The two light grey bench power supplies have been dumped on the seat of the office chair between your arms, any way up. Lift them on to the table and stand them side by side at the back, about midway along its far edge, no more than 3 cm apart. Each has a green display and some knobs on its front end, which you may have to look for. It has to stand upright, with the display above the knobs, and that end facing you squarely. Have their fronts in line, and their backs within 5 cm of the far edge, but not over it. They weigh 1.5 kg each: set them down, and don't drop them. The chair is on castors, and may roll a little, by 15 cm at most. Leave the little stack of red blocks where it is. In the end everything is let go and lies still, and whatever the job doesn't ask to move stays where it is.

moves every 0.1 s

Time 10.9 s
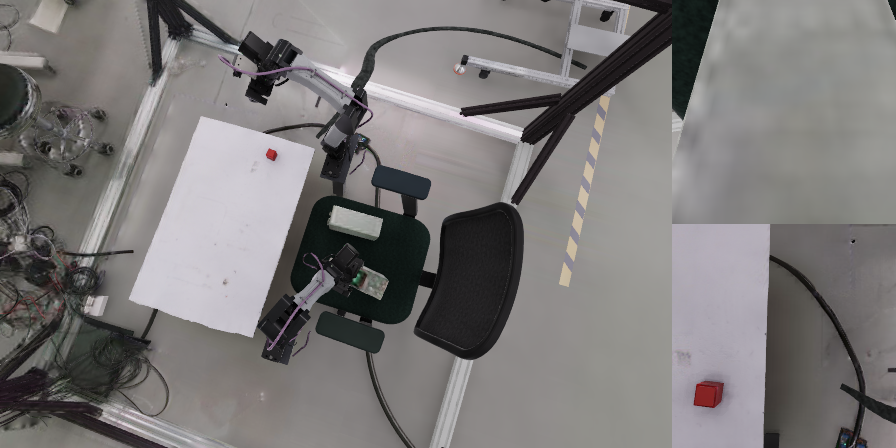C581 R431772405452587510525503597090 L514842250550586488538491592090

L505497505
L505496505
L505496504
L505496504
L505496504
L505496504
L504496505
L504496504
L502498503
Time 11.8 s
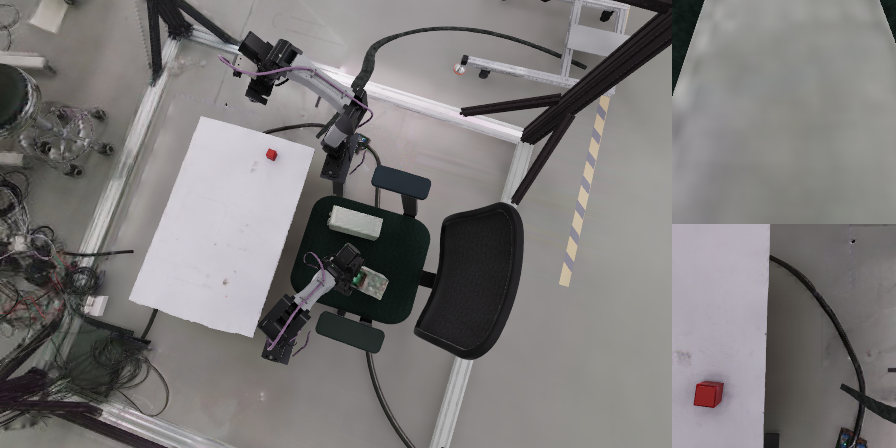C581 R431772405452587510525503597090 L515841251551585489537490592090

L501499502
hold
hold
L501499502
L501499501
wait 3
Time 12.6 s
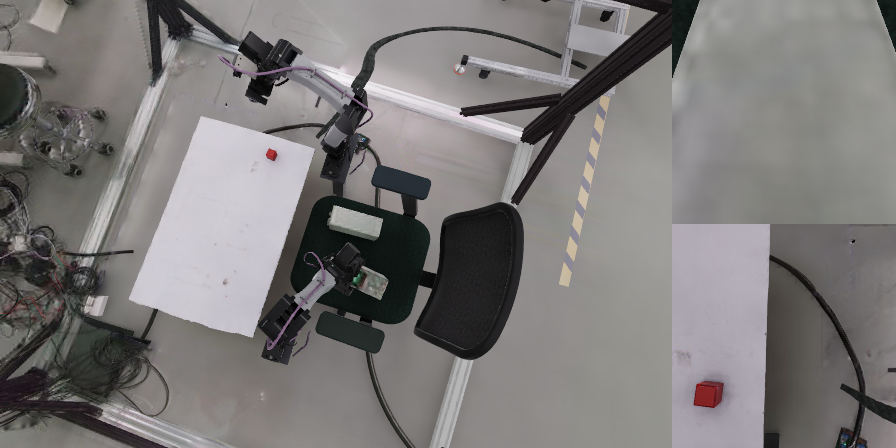C581 R431772405452587510525503597090 L515841251551585489537490592090

L500500500500500500460
L500500501500500500460
L500500500500500500460
L500499500500500500460
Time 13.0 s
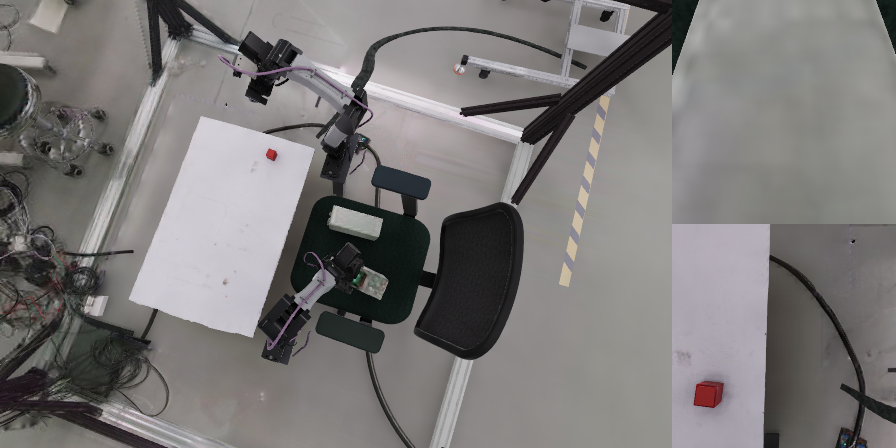C581 R431772405452587510525503597090 L515841251551585489537490592077

L500500500500500500460
L516481508504501491490
L531463517508503481490
L536423516510504476490
L540382515512505471490
L531357516513505472490
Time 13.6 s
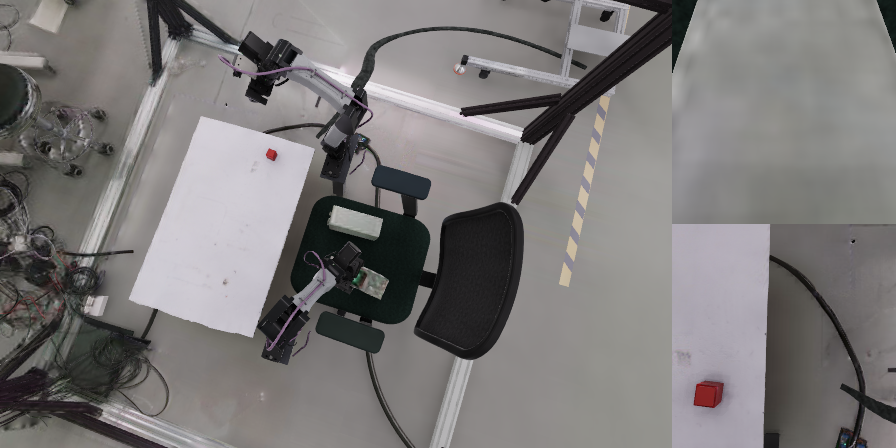C581 R431772405452587510525503597090 L515836252548587488537492592077

L523338516515505471490
L497354518516503477490
L470379518514502485490
L444410516512500496490
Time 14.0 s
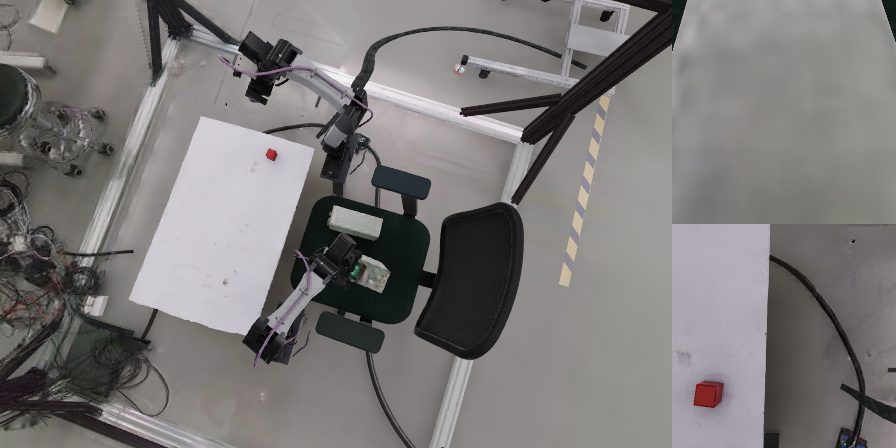C581 R431772405452587510525503597090 L509807259551586498534482592077

L428431511509500505490
L423440509510501510490
L424439509512502510490
L427439514514503510490
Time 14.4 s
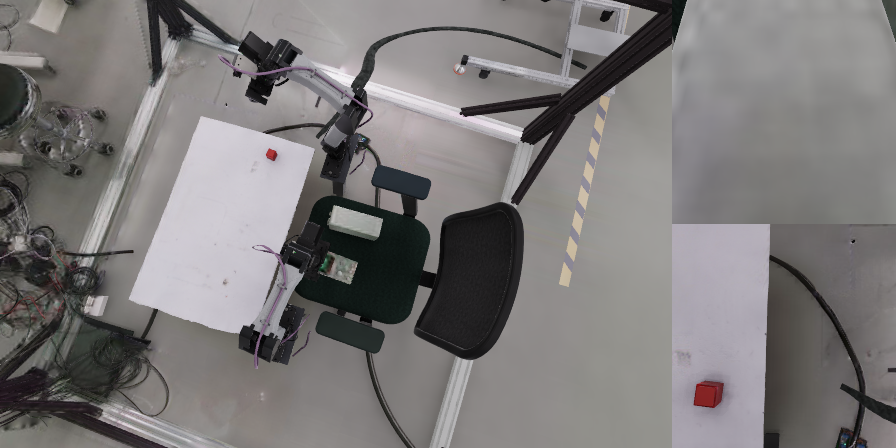C581 R431772405452587510525503597090 L480799264529596498530492595077

L427445518515503511490
L424449520515503514490
L419455519514503517490
L414459521513503521490
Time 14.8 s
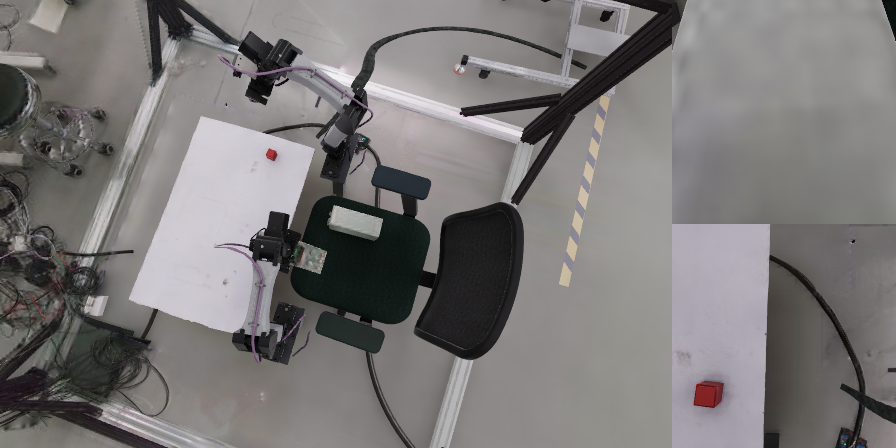C581 R431772405452587510525503597090 L455789271513599506529491595077

L410461521514502524490
L405460526517501527490
L402458532520501530490
L398456535521500533490
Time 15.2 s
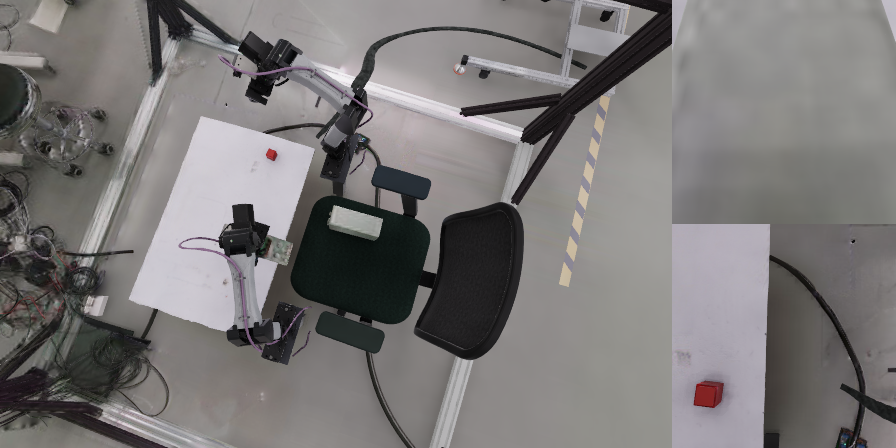C581 R431772405452587510525503597090 L428786277494599508527494596077

L394453540523499537490
L390450542524498539490
L386444544526496542490
L383441543526494545490
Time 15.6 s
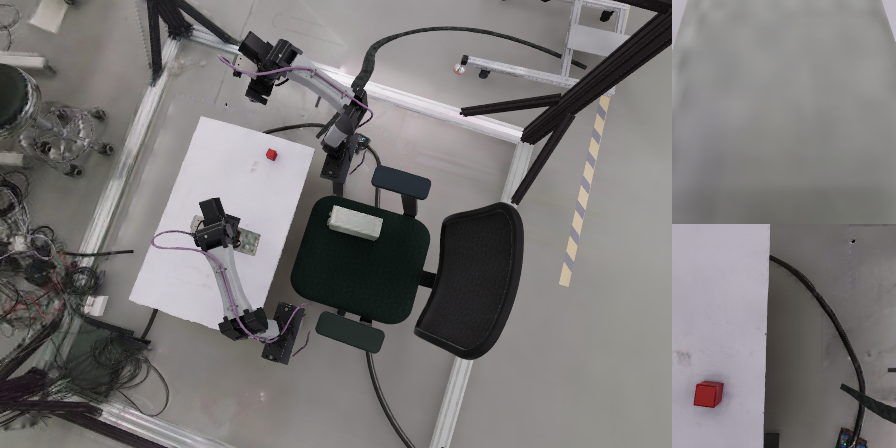C581 R431772405452587510525503597090 L401788284476596512526494596077

L381436543527493548490
L379427543528491550490
L377419543530490553490
L378409544532488554490
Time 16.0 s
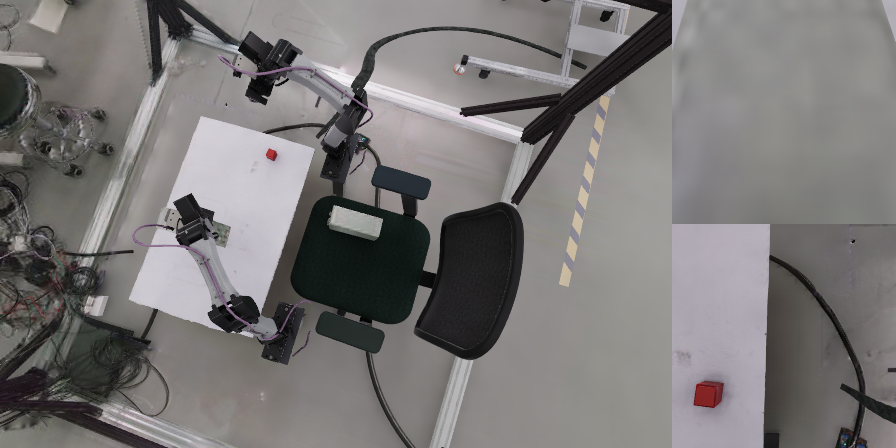C581 R431772405452587510525503597090 L376795291458589515525495597077

L378396546535487556490
L397392545534488551490
L415387543534490547490
L438393535531491542490
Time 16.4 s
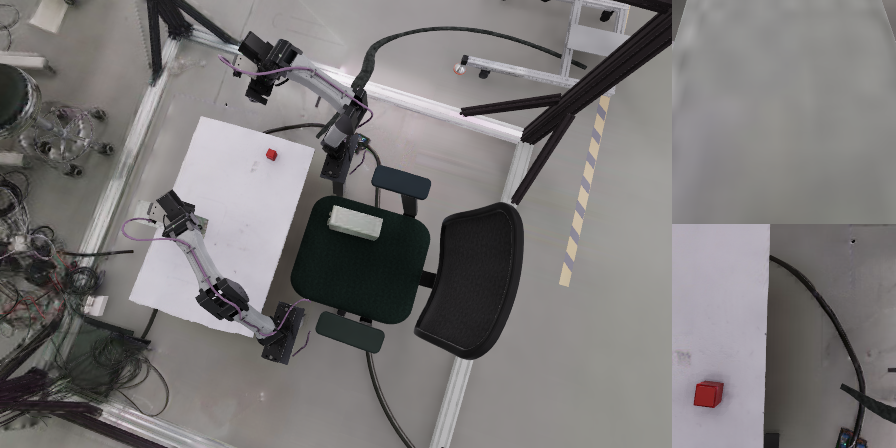C581 R431772405452587510525503597090 L356804298447583516524496597077

L454402528528492538490
L474411522527493538490
L489423518527493539490
L503449510523495539490
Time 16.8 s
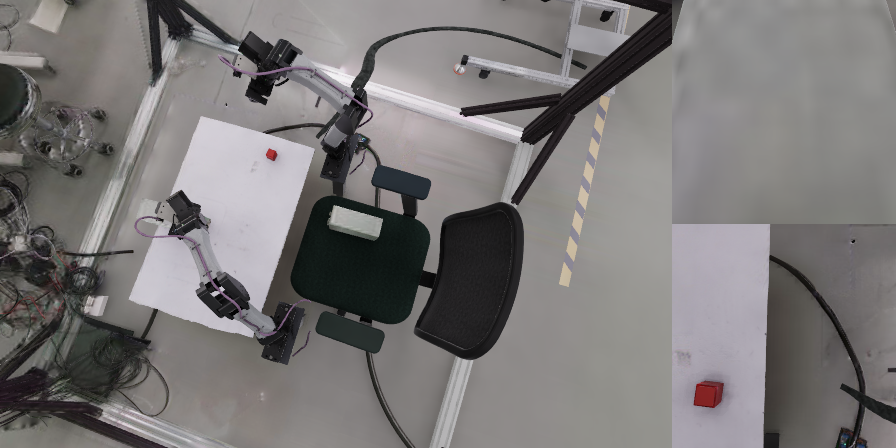C581 R431772405452587510525503597090 L358813300441579517525498597077

L511462505520496537490
L508464505520497534490
L504464506519496532490
L498461508518497529490
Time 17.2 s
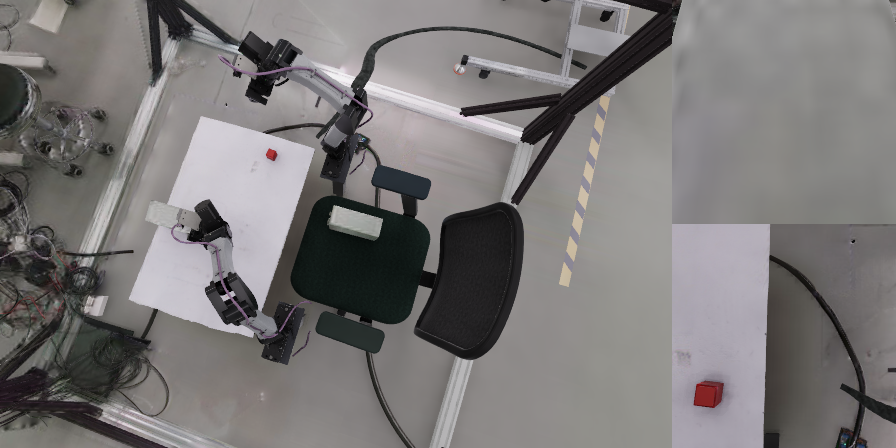C581 R431772405452587510525503597090 L366819297427564521526497597077

L496462508517497526490
L498472507511498519490
L500483506507500512490
L502493504503500506490
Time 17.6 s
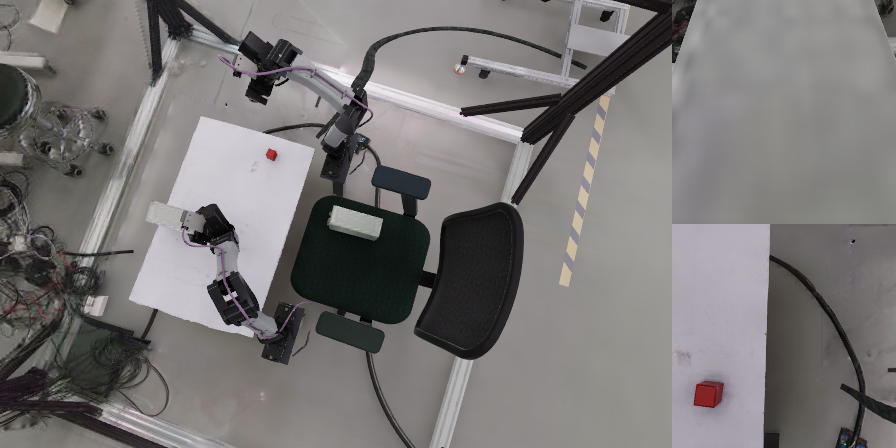C581 R431772405452587510525503597090 L366819297421556524526496596077

L504503503500501502490
L504502503
L504502503
L504502503
L504502503
L504502503
L504502503
L504502503
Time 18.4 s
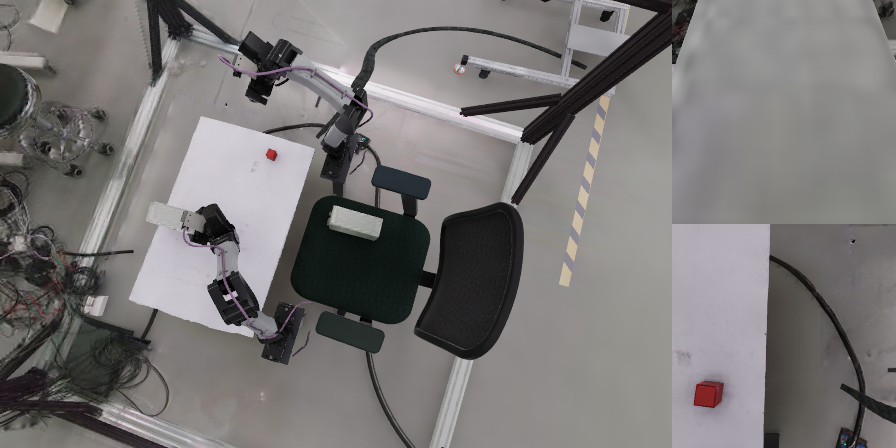C581 R431772405452587510525503597090 L366819297420555524526496597077

L504502503
L504502503
L503502502
L503502502
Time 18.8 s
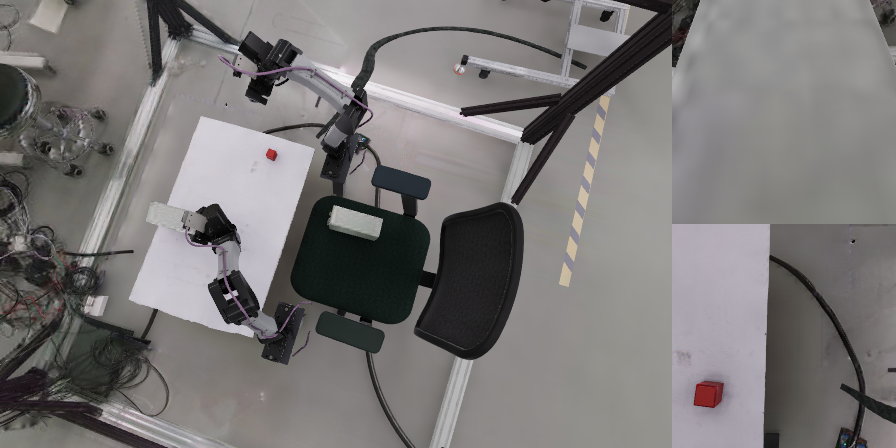C581 R431772405452587510525503597090 L367819297419553523525496597077

L503502502
L503502502
R496504491500493499500 L501501500500502498514
R492509482501486498500 L500500497502500498513
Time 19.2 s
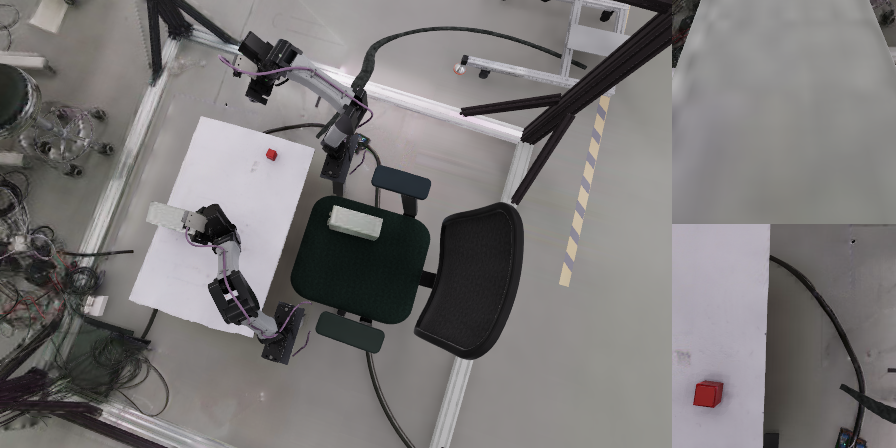C581 R431772404453588509523502597090 L367820297419554524526496596083

R486517464502474495500 L505499494500500498512
R481523449502463494500 L505495489
R481526441502457494500 L510486485500496499500
R483527439502455495500 L517477482501496499500
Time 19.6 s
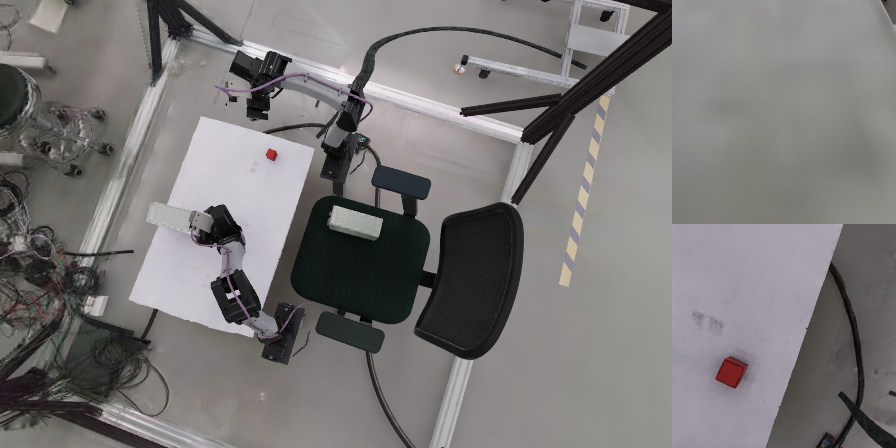C581 R426779389459591495488500599090 L373823297422557525530500595088

R489527438502454496500 L520466481503495500500
R493525436501453497500 L520461480504494502500
R500525436501453497500 L519463479504493502500
R504525435500453498500 L519468478502493501500
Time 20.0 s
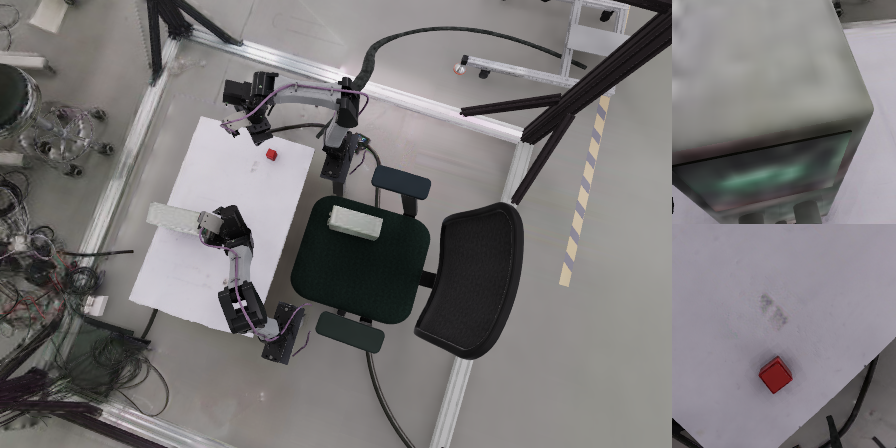C581 R424787368470593480444500583090 L383816296423557528533498594089

R511526436500452498500 L515467466501496499500
R516526437499452498500 L510464454501498497500
R522525438499452498500 L504465434498501493500
R527525439498452498500 L501468425496505489500
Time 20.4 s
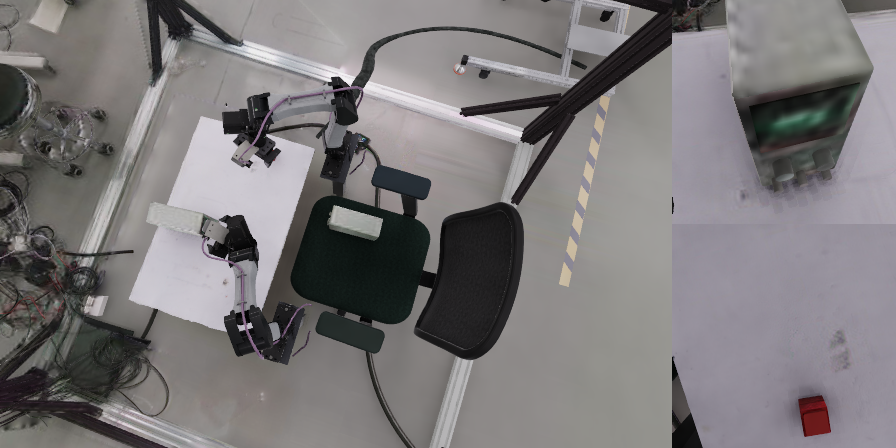C581 R430796348485594470412501547090 L390807285427560532537497593089

R533525442498452498500 L500475417493508486500
R537525445497453497500 L503482416490511484500
R542524449497453497500 L508487417488514482500
R546524452496453496500 L512491418486516481500
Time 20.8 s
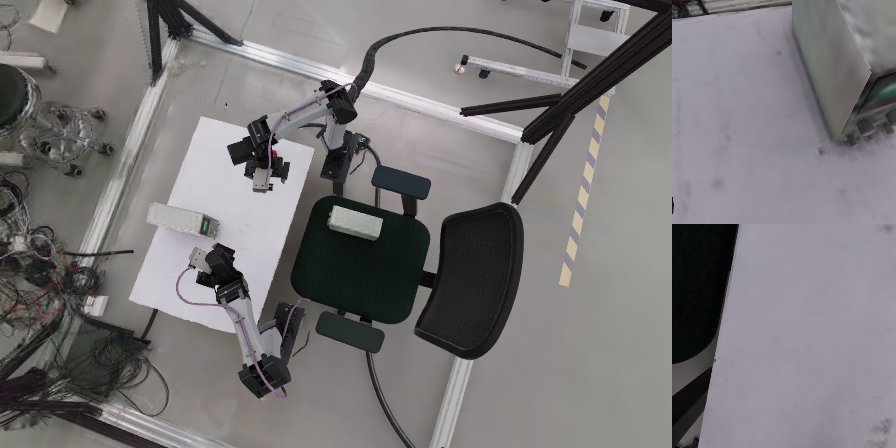C581 R441804330503594467400503501090 L388798260437570535544495589089

R552523456495453496500 L515496429487516482500
R555523460495453495500 L519499441488515484500
R559522466494453495500 L518497460492513487500
R561522470494453494500 L514491472496510491500
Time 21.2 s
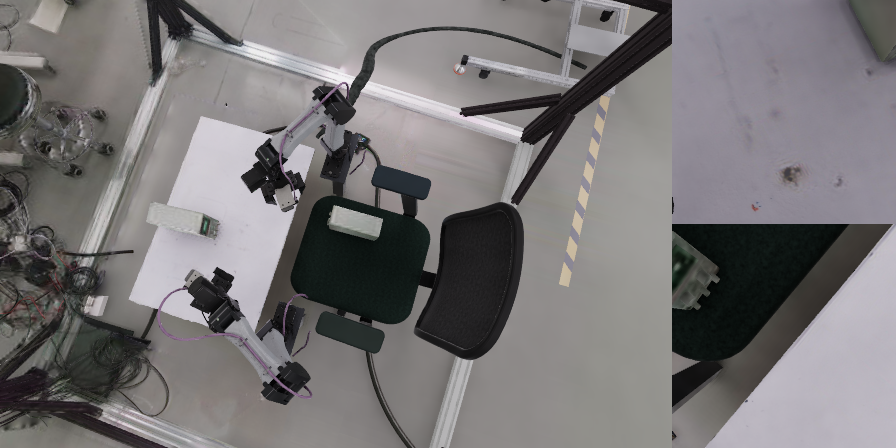C581 R458811317520593470411505454090 L390799244453582532554499584089

R565521477494453494500 L509489481499507495500
R567521481494453493500 L506487485500504497500
R569520488494454492500 L504487489
R569520493494454491500 L501486491
